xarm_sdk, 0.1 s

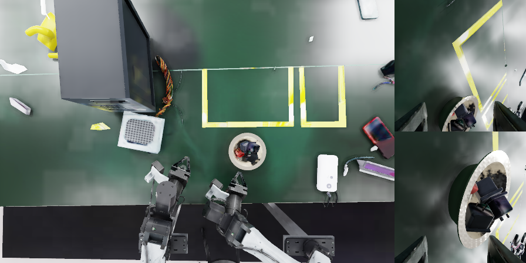R 295 5 83, 71 -22 -67, 64 -20 74, 51. L 361 208 170, 67 -28 -68, 63 -26 73, 55. Camera 463 143 962, 2 2 -100, 0 -100 -2
right.set_servo_cartesian([294.7, 5.3, 82.6, 131.9, 0.2, 72.6])
right.set_gripper_position(443)
left.set_servo_cartesian([361.0, 208.3, 170.0, 133.2, 0.2, 67.2])
left.set_gripper_position(476)

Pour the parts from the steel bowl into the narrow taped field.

right.set_servo_cartesian([314.0, -13.4, 62.5, 132.2, 0.8, 72.7])
right.set_gripper_position(425)
left.set_servo_cartesian([360.9, 208.3, 169.9, 133.2, 0.2, 67.2])
left.set_gripper_position(486)
